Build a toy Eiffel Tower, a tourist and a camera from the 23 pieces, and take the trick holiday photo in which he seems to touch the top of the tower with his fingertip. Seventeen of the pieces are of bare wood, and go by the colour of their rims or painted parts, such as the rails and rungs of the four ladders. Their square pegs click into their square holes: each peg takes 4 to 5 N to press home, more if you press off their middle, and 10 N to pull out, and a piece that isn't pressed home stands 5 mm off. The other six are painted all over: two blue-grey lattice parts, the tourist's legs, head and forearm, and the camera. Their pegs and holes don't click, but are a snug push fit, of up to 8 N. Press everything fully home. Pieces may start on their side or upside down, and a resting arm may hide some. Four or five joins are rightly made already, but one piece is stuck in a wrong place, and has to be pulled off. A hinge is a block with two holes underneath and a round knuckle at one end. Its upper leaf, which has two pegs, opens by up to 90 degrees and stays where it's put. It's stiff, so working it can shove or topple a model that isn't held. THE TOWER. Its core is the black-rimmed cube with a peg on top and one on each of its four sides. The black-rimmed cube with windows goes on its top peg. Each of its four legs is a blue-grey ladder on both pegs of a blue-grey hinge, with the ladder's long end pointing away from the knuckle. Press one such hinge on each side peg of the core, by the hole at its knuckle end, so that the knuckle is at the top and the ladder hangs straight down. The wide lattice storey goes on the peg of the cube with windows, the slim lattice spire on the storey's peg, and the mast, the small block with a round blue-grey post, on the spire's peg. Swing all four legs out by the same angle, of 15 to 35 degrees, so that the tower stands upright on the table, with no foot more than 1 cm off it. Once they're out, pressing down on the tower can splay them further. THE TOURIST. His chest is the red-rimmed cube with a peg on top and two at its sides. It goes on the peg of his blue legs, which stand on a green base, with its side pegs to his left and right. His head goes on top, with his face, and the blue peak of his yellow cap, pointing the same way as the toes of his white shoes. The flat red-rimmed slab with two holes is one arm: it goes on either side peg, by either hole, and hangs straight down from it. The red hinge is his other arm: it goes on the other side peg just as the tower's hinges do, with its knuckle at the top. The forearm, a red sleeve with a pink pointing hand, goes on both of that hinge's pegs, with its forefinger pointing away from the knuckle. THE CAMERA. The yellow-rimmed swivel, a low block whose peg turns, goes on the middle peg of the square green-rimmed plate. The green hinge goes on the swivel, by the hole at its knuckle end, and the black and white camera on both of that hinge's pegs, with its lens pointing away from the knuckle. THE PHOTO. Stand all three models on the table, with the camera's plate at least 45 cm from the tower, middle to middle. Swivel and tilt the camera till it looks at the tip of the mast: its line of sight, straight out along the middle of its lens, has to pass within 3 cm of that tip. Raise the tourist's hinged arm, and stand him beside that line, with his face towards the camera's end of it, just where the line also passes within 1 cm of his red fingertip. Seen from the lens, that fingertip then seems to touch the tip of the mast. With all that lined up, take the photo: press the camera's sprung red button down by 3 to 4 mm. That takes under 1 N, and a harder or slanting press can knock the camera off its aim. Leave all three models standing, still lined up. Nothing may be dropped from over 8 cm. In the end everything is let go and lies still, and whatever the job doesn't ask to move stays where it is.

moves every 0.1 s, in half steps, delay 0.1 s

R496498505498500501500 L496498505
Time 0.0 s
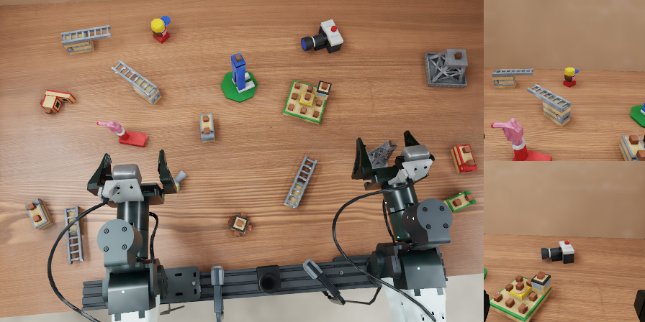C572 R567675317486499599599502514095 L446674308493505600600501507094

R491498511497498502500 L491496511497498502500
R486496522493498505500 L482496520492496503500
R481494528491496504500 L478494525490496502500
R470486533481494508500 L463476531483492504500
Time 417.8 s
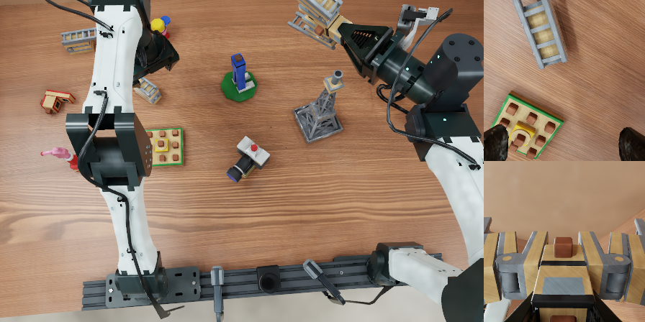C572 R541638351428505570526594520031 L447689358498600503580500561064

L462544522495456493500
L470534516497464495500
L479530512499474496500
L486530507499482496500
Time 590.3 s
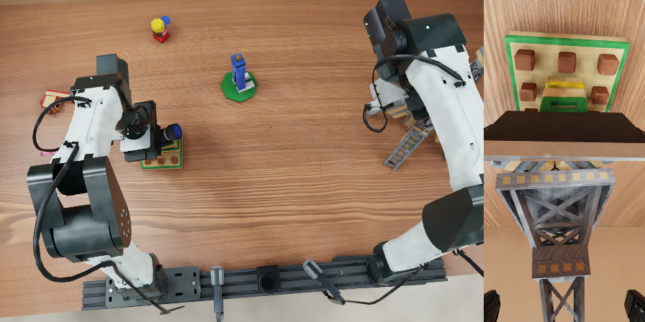C572 R593661334569571516483493598082 L447704325517598503492499600072

L500500500500502500524
L500500500500502500524
L500500500500502500516
hold
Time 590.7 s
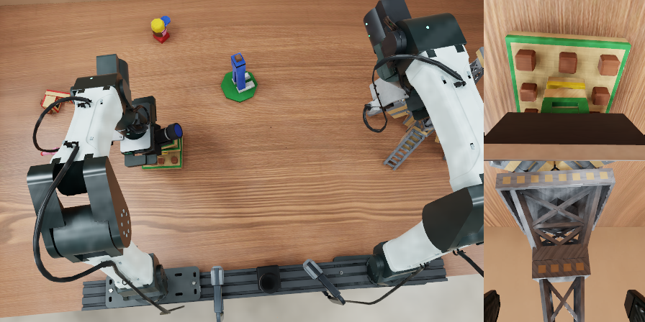C572 R593661334569571516483493598082 L447704325517598502491499600094

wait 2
L496478505503502501500
L493454507504504499500
L488428511507504500500
L485406520513504501500
L498394526513514508500
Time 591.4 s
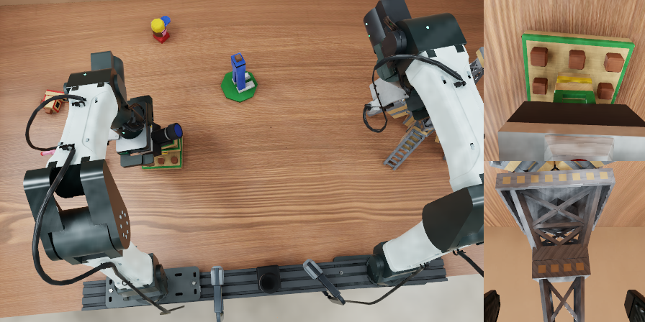C572 R593661334569571516483493598082 L446697323518598501491501600094

L512392531511524516500
L531408542513534523493
L543428548513542525493
L549448546511542526492
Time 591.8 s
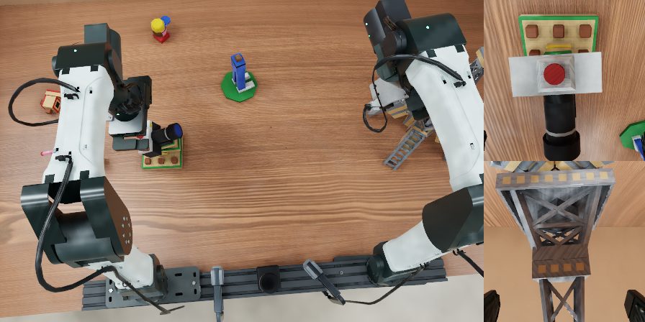C572 R593661334569571516483493598082 L452680329511599505507494600087

L546462546508542526500
L548474545508542526494
L547478547508540526500
L549482546509540528494
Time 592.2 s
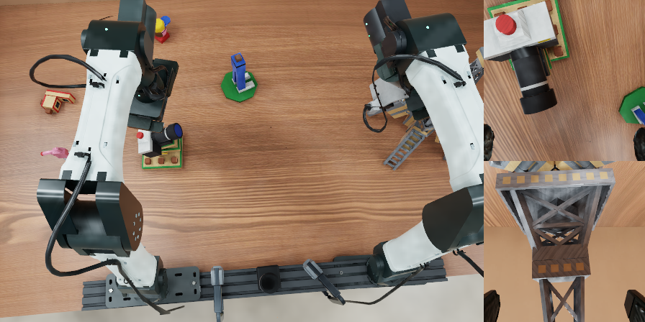C572 R593661334569571516483493598082 L460674334503600509526491596080

L549484546509540528500
L549488546509542528495
L550490548511542526500
L550494548512542528494
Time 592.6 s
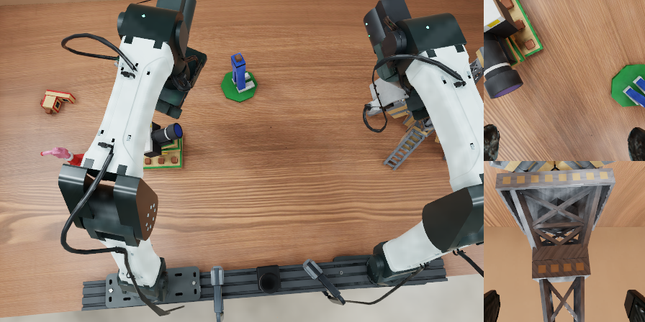C572 R593661334569571516483493598082 L470672340496599515546489588074

L553496548513542530495
L554500550513542530494
L555504555514542531500
L556508556514542531494
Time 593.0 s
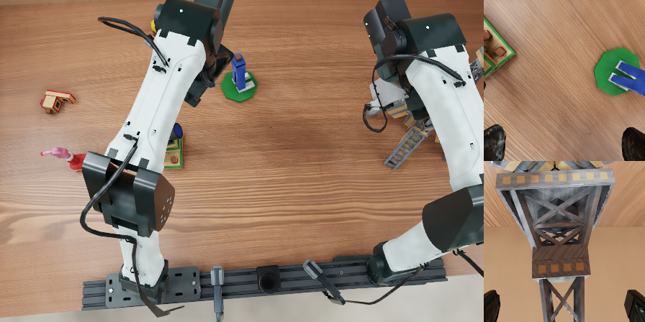C572 R593661334569571516483493598082 L480671346489597523564489576066

L557512558514544531495
L559516557517544532494
L560520556517544532500
L556526549514540531494
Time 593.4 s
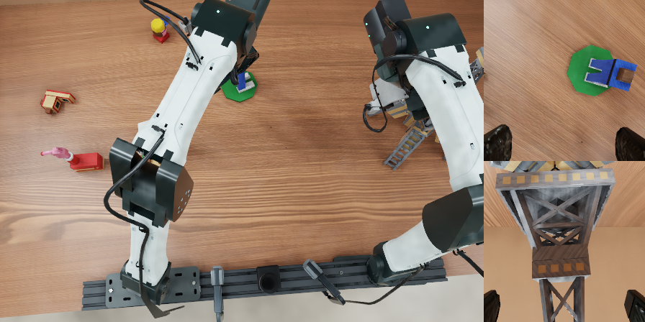C572 R593661334569571516483493598082 L491673354485593534580491560058

L549528546513534530500
L536526538511528526500
L523526533509520520500
L514526527507514517500
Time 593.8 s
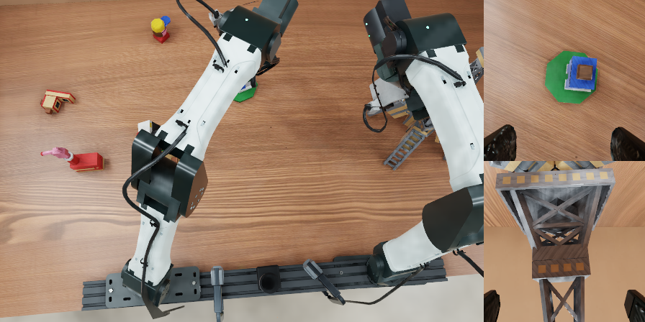C572 R593661334569571516483493598082 L498677360483589543588495547054

L508534522503510515500
L505544514499510516500
L504546509497508517500
L501544509496506515500
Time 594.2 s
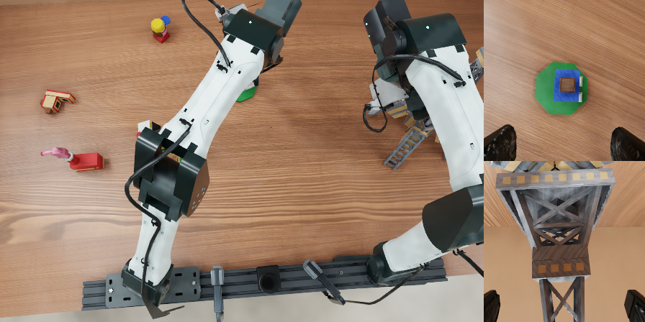C572 R593661334569571516483493598082 L498679363482587546590495544054

L498540511496504512500
L495538511498504511500
L496536508498504511500
L498530504495504511500
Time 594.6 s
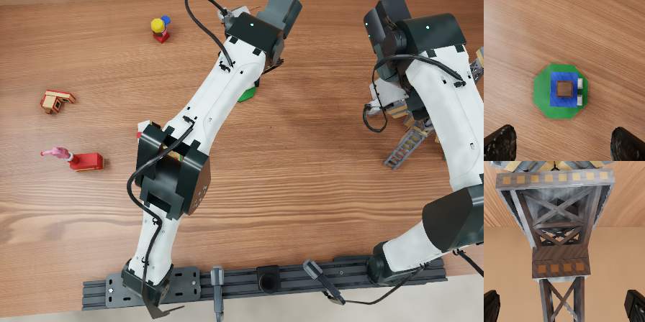C572 R593661334569571516483493598082 L499682364482587546590496543054

L498522504497502509500
L498520504497502509500
L498520504497502509500
L498520504497502509500
L498520504497502509500
L498520504497502509500
L499516506498502508500
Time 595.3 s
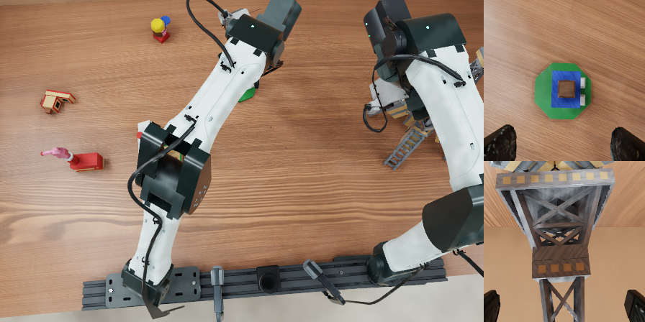C572 R593661334569571516483493598082 L498684363480587545591499542054

L501504504
L503494505
L505490504
L505490504
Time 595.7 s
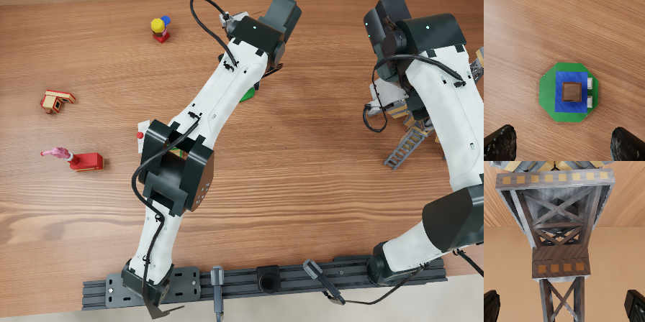C572 R593661334569571516483493598082 L498686364478587544591501542054

L505492504
L505490504
L505492504
L505492504
L507492503
L507492503
L501510512
L495530521
L493548525499502498500
L485560517493500500500
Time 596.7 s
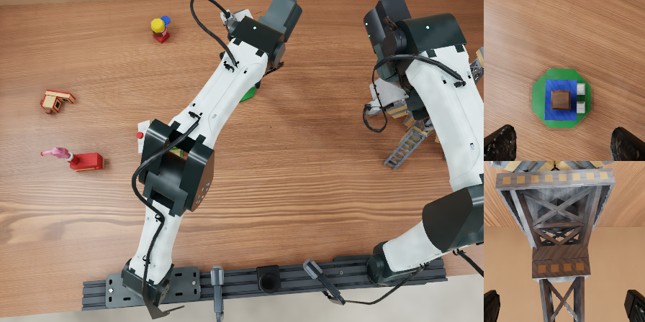C572 R593661334569571516483493598082 L498687367480586547591499541054

L486550512493500500500
L491540508
L496532508
L496534508
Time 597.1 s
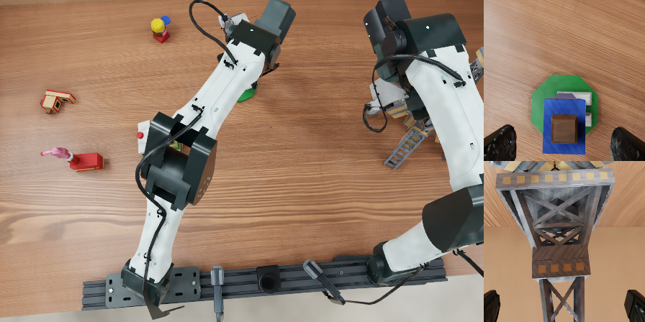C572 R593661334569571516483493598082 L497693369479586546591500542054

L493536505493502497500
L495534503493502497500
L495530503
L496530505
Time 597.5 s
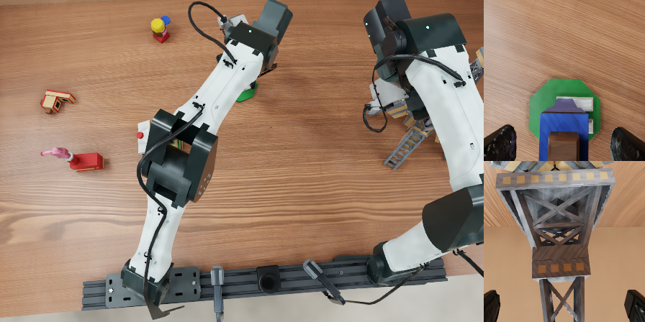C572 R593661334569571516483493598082 L496696371479586546591501541054

L497526502
L497522502497500499500
L498516501
L497514499
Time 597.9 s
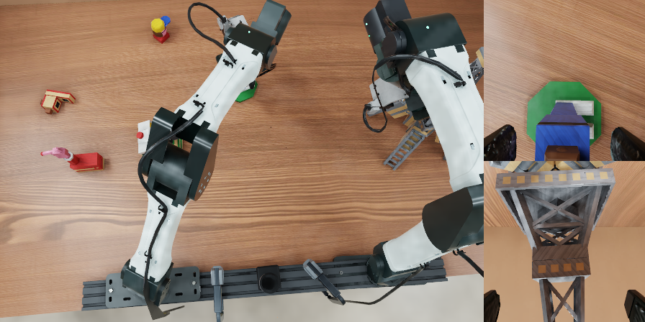C572 R593661334569571516483493598082 L496697371479586546591501541054

L497514499
L497512499
L497512499
L497514499
L497514499
L497512499
L497512499
L497512499
L497512499
L497512499
L497512499
L499510498
L499506498
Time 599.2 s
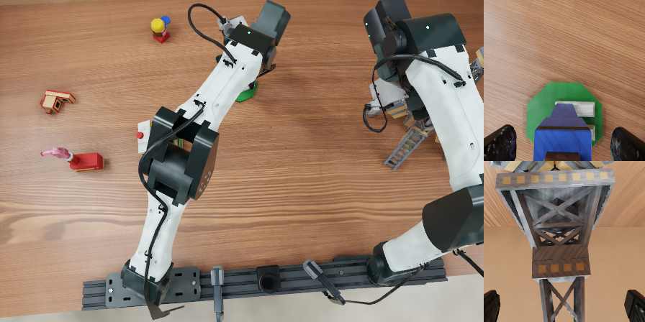C572 R593661334569571516483493598082 L495698371478587545591501541054

hold
hold
L502502499500500500460
L502502499500500500460
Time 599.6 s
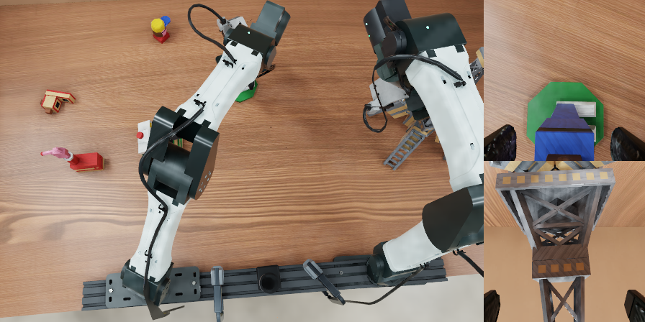C572 R593661334569571516483493598082 L495699371478587545591501541028

L502502499500500500477
L502502499500500500486
L502502499502500499486
L502502499500500500486
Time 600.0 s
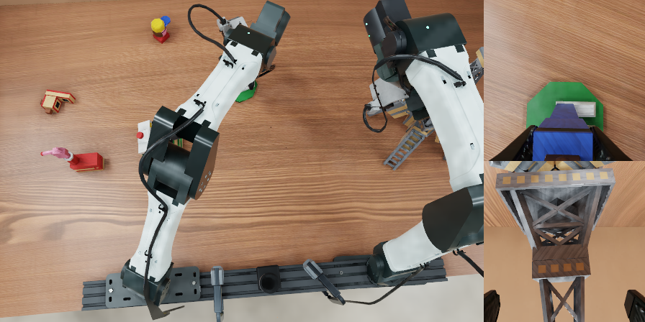C572 R593661334569571516483493598082 L495699372479586545591501541024

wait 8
L500478500502500499490
L501456504
L510424498503504498490
L523396501510510493490
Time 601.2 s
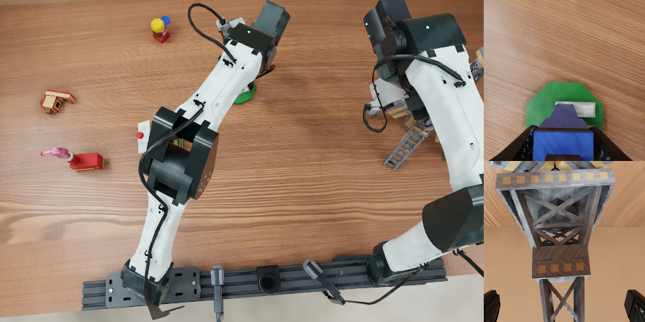C572 R593661334569571516483493598082 L494697369476588541591505541024

L539410490510522490490
L548430471504536492490
L552434452503546493490
L553428444504550492490
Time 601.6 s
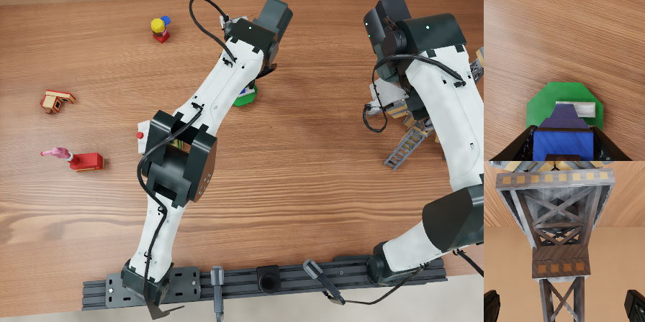C572 R593661334569571516483493598082 L499694363483590540596506527024

L549424441506552491490
L544424440508552490490
L543430439508552490490
L540436435506554491490
